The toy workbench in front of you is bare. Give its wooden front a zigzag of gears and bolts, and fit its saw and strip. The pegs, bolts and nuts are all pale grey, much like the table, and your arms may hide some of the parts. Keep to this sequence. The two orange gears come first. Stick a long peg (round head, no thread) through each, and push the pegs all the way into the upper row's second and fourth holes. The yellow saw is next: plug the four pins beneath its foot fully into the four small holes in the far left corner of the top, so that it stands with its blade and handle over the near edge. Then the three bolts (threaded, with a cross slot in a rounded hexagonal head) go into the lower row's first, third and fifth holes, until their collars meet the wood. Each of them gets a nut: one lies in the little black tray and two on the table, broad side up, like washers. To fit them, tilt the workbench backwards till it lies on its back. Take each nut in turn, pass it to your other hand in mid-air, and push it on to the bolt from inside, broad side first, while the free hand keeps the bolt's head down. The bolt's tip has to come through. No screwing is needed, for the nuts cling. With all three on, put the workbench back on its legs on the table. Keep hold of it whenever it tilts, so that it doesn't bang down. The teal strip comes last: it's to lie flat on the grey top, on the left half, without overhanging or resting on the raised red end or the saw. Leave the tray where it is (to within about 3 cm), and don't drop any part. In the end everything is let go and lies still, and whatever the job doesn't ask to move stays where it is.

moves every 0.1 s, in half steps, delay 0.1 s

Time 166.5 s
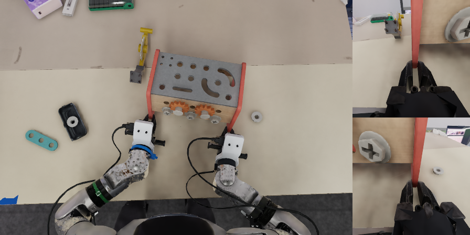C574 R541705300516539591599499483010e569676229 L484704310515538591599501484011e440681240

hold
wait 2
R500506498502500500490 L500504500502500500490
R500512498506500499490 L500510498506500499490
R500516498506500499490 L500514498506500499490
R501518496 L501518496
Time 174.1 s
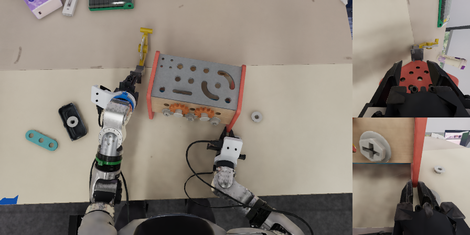C574 R541707300516533593598500483010e567678228 L471691329509571570516429569053e458681255

L511504518494496491500e529492516
L506502515495498493500
L501502508
L507500503
L511498502
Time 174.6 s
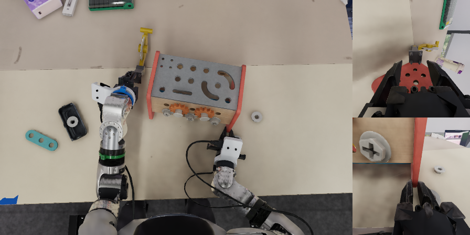C574 R541707300516533593598500483010e567678228 L471692331510572569509431571053e462680257

L511498502
L512496502
L510498500
L506498501
L504498499
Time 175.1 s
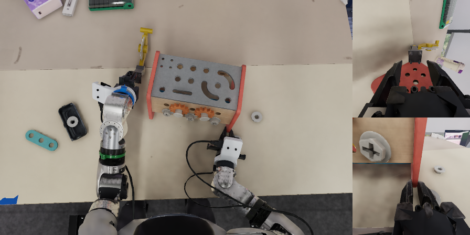C574 R541707300516533593598500483010e567678228 L472692331511572569511431571053e462680257

hold
hold
hold
L498510512
L498518523
L498520523
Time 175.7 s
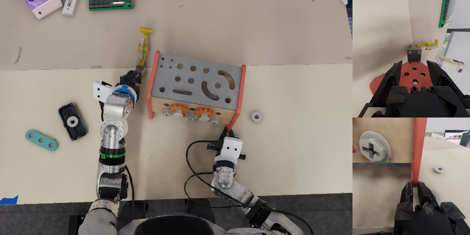C574 R541707300516533593598500483010e567678228 L472693333511572569511430571053e462679258

L499522518
L501518516e515494508
L500518514e517496507
L495512509
L493512509
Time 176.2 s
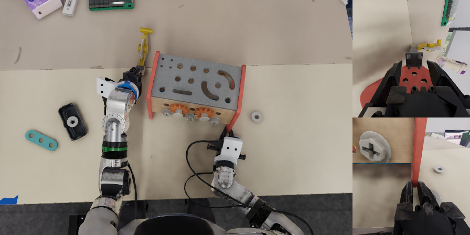C574 R541707300516533593598500483010e567678228 L473696336512572568511431571053e463677260

L500510510
L502512512
L502512512
L499508508
L497504505
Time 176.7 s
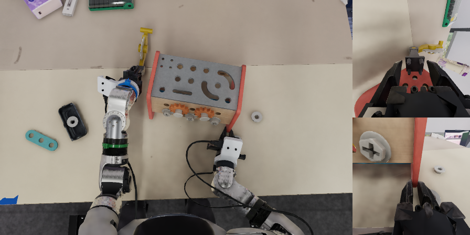C574 R541707300516533593598500483010e567678228 L473699338512572568511431571053e464677261

hold
L496498501
L496498501
L496498501
hold
hold
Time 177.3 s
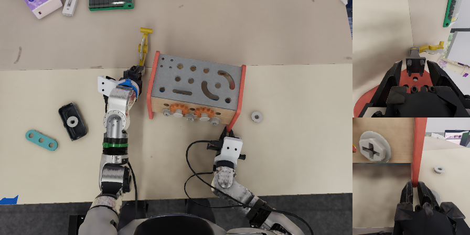C574 R541707300516533593598500483010e567678228 L473699338512572568511431571053e464676261

hold
hold
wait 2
L500500500500500500460
L500500500500500500460
L500500500500500500461
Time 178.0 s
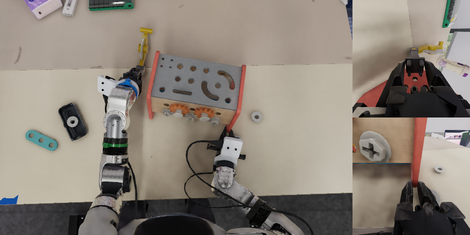C574 R541707300516533593598500483010e567678228 L473699338511572569511431571034e464676261

L500500500500500500467
L500500500500500500467
L500500500500500500467
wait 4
L499492496
L499482494
L495468485
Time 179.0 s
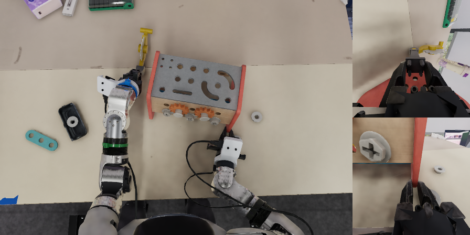C574 R541707300516533593598500483010e567678228 L473698338511572568511431572034e464677261

L494456477
L497466482
L503480493
L506496499
L506498499
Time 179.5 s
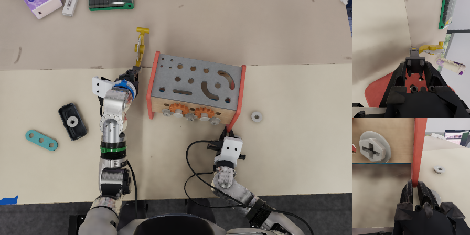C574 R541707300516533593598500483010e567678228 L471693335510572568512431572034e463677260

L504498501
L504498501
L504500499
hold
hold
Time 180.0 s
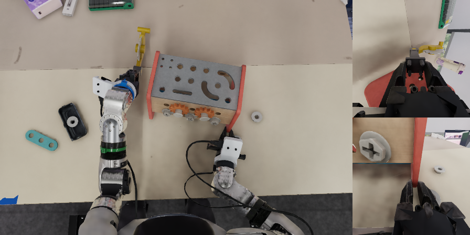C574 R541707300516533593598500483010e567678228 L472692335511572568511431571034e463678259

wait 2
L490498487506504509490
L477496473511508517490
L463492459519514527490
L458488452523516531490
L459484448525518532490
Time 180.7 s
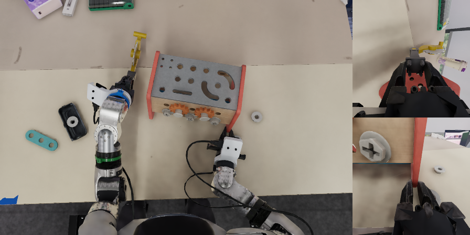C574 R541707300516533593598500483010e567678228 L465693328506568573524428565034e458682252

L461480447527520532490
L459482448528520534490
L459484448527520532490e464514429
L460486450527520532490e468508428
L453486449525520532490
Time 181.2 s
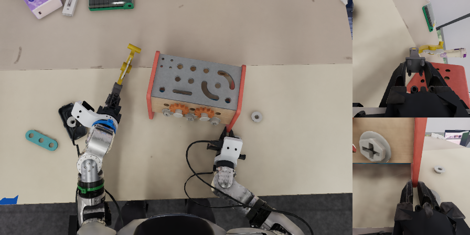C574 R541707300516533593598500483010e567678228 L458692317504555583548426547034e450686238

L451490449524520535490
L458492452523520533490
L458496454525520530490
L458498454523522531490
L458500454523524531490
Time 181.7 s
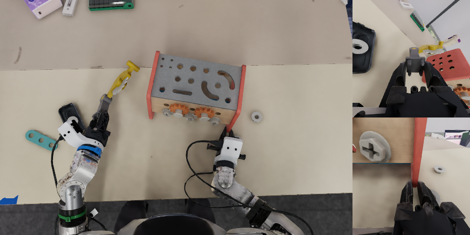C574 R541707300516533593598500483010e567678228 L450691305511539591573434520034e441684220

L459500456521524531490
L461502458521524529490
L461504460521522529490
L459508460521522529490
L459510460519524531490
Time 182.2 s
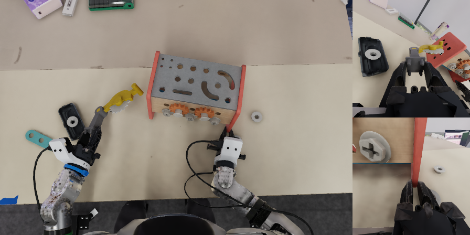C574 R541707300516533593598500483010e567678228 L446692296524529593584447494034e437679209

L459510462519526529490
L461512462519526529490
L462514464519528527490
L466514465516528526490
L471516468516530524490
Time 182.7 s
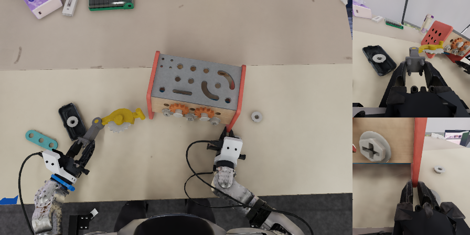C574 R541707300516533593598500483010e567678228 L442694289543520588587465466034e435675205

L475516472516532522490
L476518476513534520490
L476520477511532518490
L478522479511532517490
L478524479510530515490
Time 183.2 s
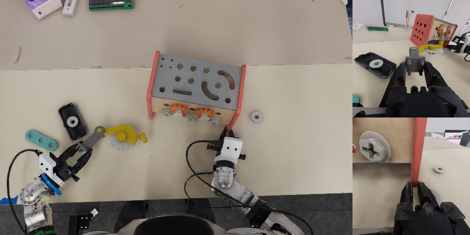C574 R541707300516533593598500483010e567678228 L441696285565515575576481438034e432675211

L478530479506522513490
L479534481504512512490
L479532485501506508490
L482522491
L482520491497496505490
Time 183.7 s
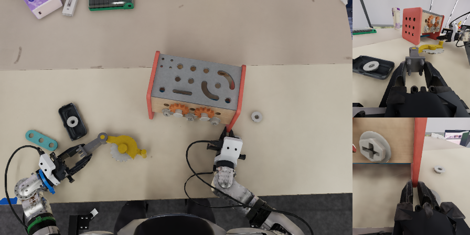C574 R541707300516533593598500483010e567678228 L441701283577514563564490424034e432677220

L485520492496494503490
L485522494496494503490
L485524494496494503490e493494509
L485522494496494503490e491492506
L483512497498492500490
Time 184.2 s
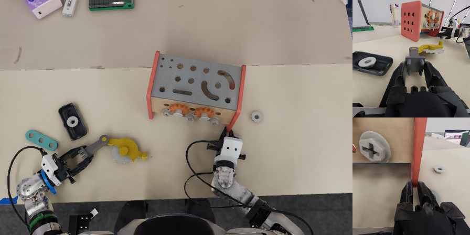C574 R541707300516533593598500483010e567678228 L441705282578516561563489423034e432678221

L482504499500492500490
L481502497500492502490
L479502497498492502490
L481502497498492502490
L484502499498492502490
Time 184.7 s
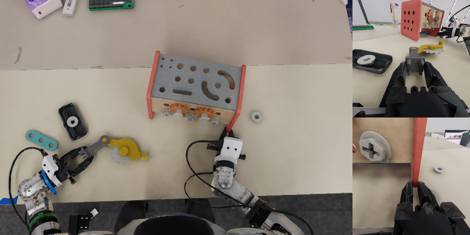C574 R541707300516533593598500483010e567678228 L440705282577515562564489424034e432677222

L489500498
L494500499
hold
hold
hold
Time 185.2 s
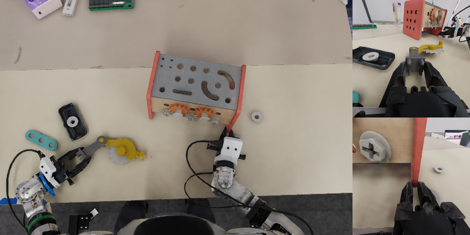C574 R541707300516533593598500483010e567678228 L439705281575516564566489426034e431677221

hold
L500498500500502500514
L500500500500502500514
L500500500500500500511
L502504498
L502504498
hold
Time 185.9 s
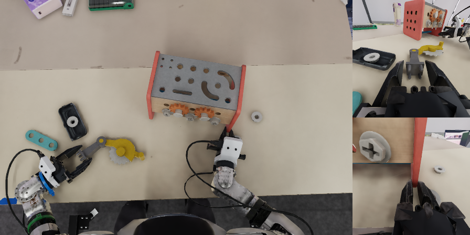C574 R541707300516533593598500483010e567678228 L439705282575516564566490425046e431676220

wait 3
L497480496
L495458493
L494444501495492505500
L498444512491482508500
L505456517483474511500
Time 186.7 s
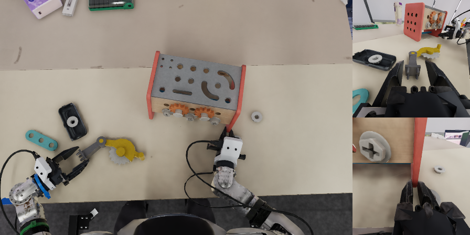C574 R541707300516533593598500483010e567678228 L438699280571522566570488429046e428671215

L505464521482472511500
L506468523480470513500
L507472521480468513500
L513478520480468513500
L517482520478468514500
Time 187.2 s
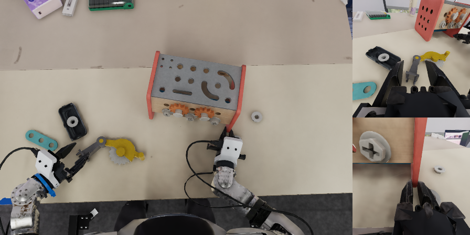C574 R541707300516533593598500483010e567678228 L439695283554540575584485447046e425662207

L523488519478468516500e485466506
L529494514476470516500
L536500512476468514500
L542506511476468514500
L552514508474468512500
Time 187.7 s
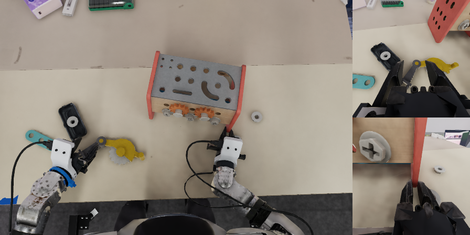C574 R541707300516533593598500483010e567678228 L445693289526558577596490475046e422657212

L555524501472470513500
L539522494477480508500
L535528488477484508500
L529524493481484507500
L535518501485486506500
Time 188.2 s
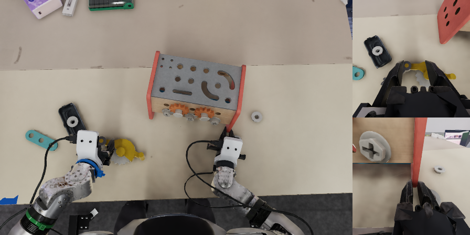C574 R541707300516533593598500483010e567678228 L455695291509570571600495492046e421662224

L528518496485486505500
L515514495490490504500
L512510496492492503500
L510508500492492503500
L515504504494492501500
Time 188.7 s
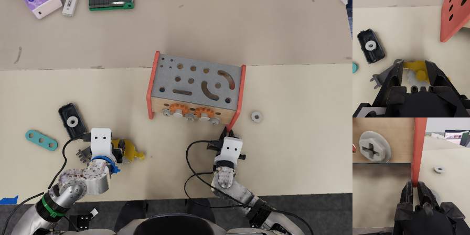C574 R541707300516533593598500483010e567678228 L459698290502575566600499499046e424667232

L515506504492490501500
L515506504492490503500
L511506504494492503500
L504506499
Le497492505
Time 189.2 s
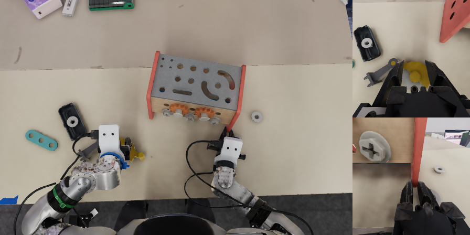C574 R541707300516533593598500483010e567678228 L462699290496579562600501505046e427669237

L501498504e495492505
L503496504
L505496503
L503496504
L501496504
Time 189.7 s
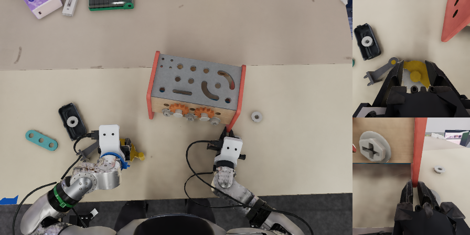C574 R541707300516533593598500483010e567678228 L462700290496579562600501506046e426669237

L500496502
hold
hold
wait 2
L502508488
L502516477
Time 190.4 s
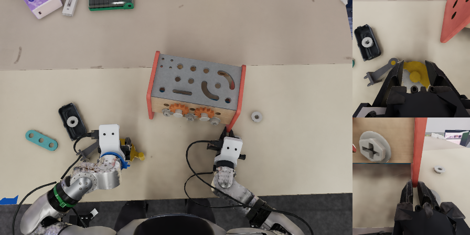C574 R541707300516533593598500483010e567678228 L462699290496579562600500506046e426669237

L502518477502502500500
L505516481
L503512483
L504512485e496498486
L504510485e496496490
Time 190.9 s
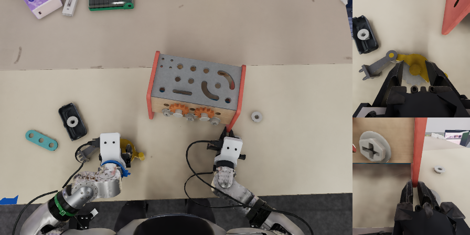C574 R541707300516533593598500483010e567678228 L462703285497578562600500505046e426670232

L502512486
L501512484
L499512484
L500508490
L501506494
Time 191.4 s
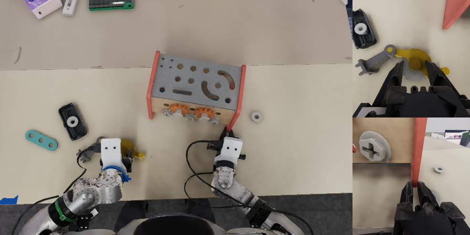C574 R541707300516533593598500483010e567678228 L463704283497578562600500505046e426670230

L501504496
L501504496
L501504496
L501504496
L502502498
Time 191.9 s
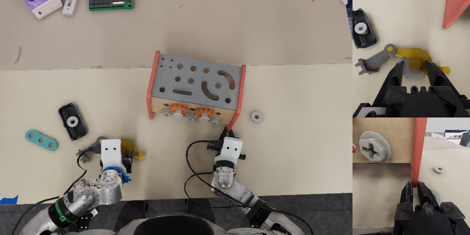C574 R541707300516533593598500483010e567678228 L462705283497578562600500505046e426670229

hold
hold
hold
L500500500500500500460
L500500500500500500460
L500500500500500500468
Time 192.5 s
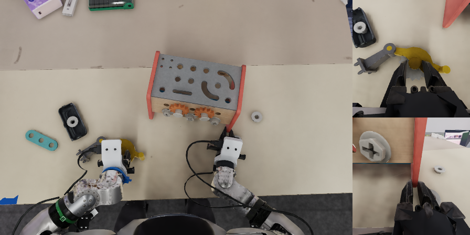C574 R541707300516533593598500483010e567678228 L463705282497578562600500505026e426670229

L500500500500500500475
L500500500500500500475
L500500500500500500475
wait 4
L500492510
L499482520
L498458551502504498490
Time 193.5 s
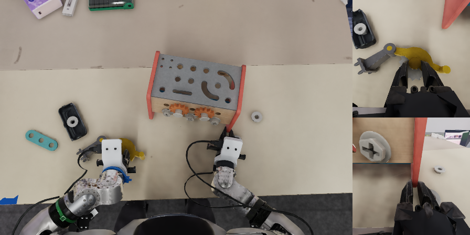C574 R541707300516533593598500483010e567678228 L464703284498578563600499504026e425668232

L494440574504506497490
L493430592511514492490
L493430598516522485490
L492428605521526482490
L491422609525528482490
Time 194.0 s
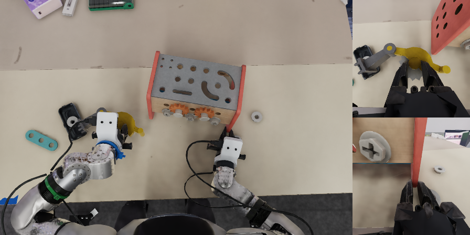C574 R541707300516533593598500483010e567678228 L464691301510571569599494491026e424662242

L487420611530528483490
L482416616530526485490
L482416614530526483490
L484420614530524483490
L489426597525524478490
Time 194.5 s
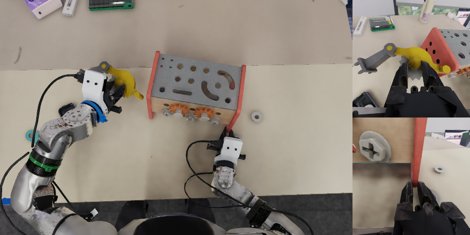C574 R541707300516533593598500483010e567678228 L465673327541551576591484462026e427655253

L494426586524522474490
L501430559519520467490
L510434539514520463490
L517436520509518458490
L524436508507518456490
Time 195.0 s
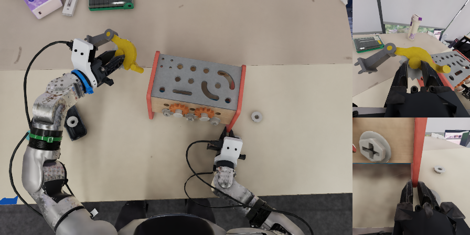C574 R541707300516533593598500483010e567678228 L468662338563531571577468445026e433652262

L528438496505516455490
L531432489504516451490
L536430482504516451490
L535440476500516449490
L536442472498516450490
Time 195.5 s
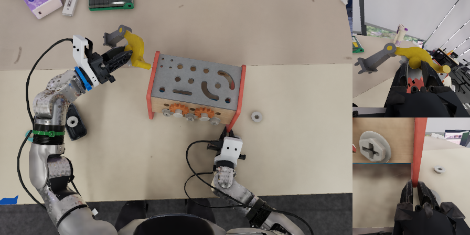C574 R541707300516533593598500483010e567678228 L475656336577511563557445439026e435654263

L540436469500516449490
L539436467500516449490
L535434468500516449490
L535436468500516449490
L535436468500516451490e528540500
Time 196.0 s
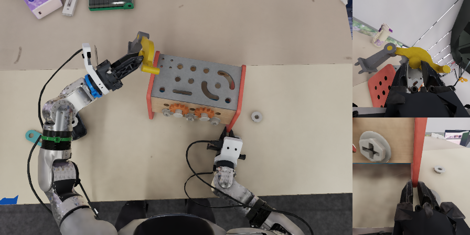C574 R541707300516533593598500483010e567678228 L483649329583486554528426438026e437661262

L533438466500516451490e535544501
L525440468501514453490
L518450475503512469490
L525458470503516469490
L529468469501518469490
